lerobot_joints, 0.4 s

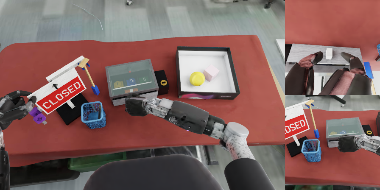R joints -56 -25 59 -76 99 -32 14, 429 -25 44, 63 14 -77, -22 98 0, 39, tips 19 6 142, 21 70 146, 4 36 88, -12 31 84, -31 31 83. L joints -15 36 12 -97 25 33 -26, 422 299 243, 53 -85 -1, 85 53 -8, 5, tips 14 28 138, 12 58 142, 15 37 84, 30 31 80, 47 27 75. Camera 98 -6 766, 46 -7 -89, -16 -99 -1
{"right_j1.pos": -56.1, "right_j2.pos": -24.7, "right_j3.pos": 58.9, "right_j4.pos": -76.4, "right_j5.pos": 99.5, "right_j6.pos": -32.0, "right_j7.pos": 13.6, "right_grip.pos": 38, "right_thumb_x.pos": 19.4, "right_thumb_y.pos": 5.6, "right_thumb_z.pos": 141.8, "right_index_x.pos": 21.4, "right_index_y.pos": 70.3, "right_index_z.pos": 146.0, "right_middle_x.pos": 4.3, "right_middle_y.pos": 36.2, "right_middle_z.pos": 87.6, "right_ring_x.pos": -12.2, "right_ring_y.pos": 30.8, "right_ring_z.pos": 84.1, "right_little_x.pos": -30.7, "right_little_y.pos": 30.5, "right_little_z.pos": 82.9, "left_j1.pos": -15.3, "left_j2.pos": 35.7, "left_j3.pos": 11.9, "left_j4.pos": -96.8, "left_j5.pos": 24.9, "left_j6.pos": 33.0, "left_j7.pos": -26.4, "left_grip.pos": 5, "left_thumb_x.pos": 13.7, "left_thumb_y.pos": 28.3, "left_thumb_z.pos": 138.3, "left_index_x.pos": 11.9, "left_index_y.pos": 57.9, "left_index_z.pos": 142.1, "left_middle_x.pos": 14.5, "left_middle_y.pos": 37.0, "left_middle_z.pos": 84.0, "left_ring_x.pos": 29.7, "left_ring_y.pos": 30.7, "left_ring_z.pos": 80.0, "left_little_x.pos": 46.7, "left_little_y.pos": 27.0, "left_little_z.pos": 75.1}

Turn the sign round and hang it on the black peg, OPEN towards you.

{"right_j1.pos": -56.1, "right_j2.pos": -24.7, "right_j3.pos": 58.9, "right_j4.pos": -76.4, "right_j5.pos": 99.5, "right_j6.pos": -32.0, "right_j7.pos": 13.6, "right_grip.pos": 35, "right_thumb_x.pos": 19.4, "right_thumb_y.pos": 5.2, "right_thumb_z.pos": 141.8, "right_index_x.pos": 21.4, "right_index_y.pos": 70.4, "right_index_z.pos": 146.0, "right_middle_x.pos": 4.3, "right_middle_y.pos": 36.2, "right_middle_z.pos": 87.6, "right_ring_x.pos": -12.2, "right_ring_y.pos": 30.8, "right_ring_z.pos": 84.1, "right_little_x.pos": -30.7, "right_little_y.pos": 30.5, "right_little_z.pos": 82.9, "left_j1.pos": -13.2, "left_j2.pos": 35.3, "left_j3.pos": 12.7, "left_j4.pos": -101.5, "left_j5.pos": 25.7, "left_j6.pos": 35.3, "left_j7.pos": -25.3, "left_grip.pos": 0, "left_thumb_x.pos": 13.7, "left_thumb_y.pos": 28.3, "left_thumb_z.pos": 138.3, "left_index_x.pos": 11.9, "left_index_y.pos": 57.9, "left_index_z.pos": 142.1, "left_middle_x.pos": 14.5, "left_middle_y.pos": 37.0, "left_middle_z.pos": 84.0, "left_ring_x.pos": 29.7, "left_ring_y.pos": 30.7, "left_ring_z.pos": 79.9, "left_little_x.pos": 46.7, "left_little_y.pos": 27.0, "left_little_z.pos": 75.1}
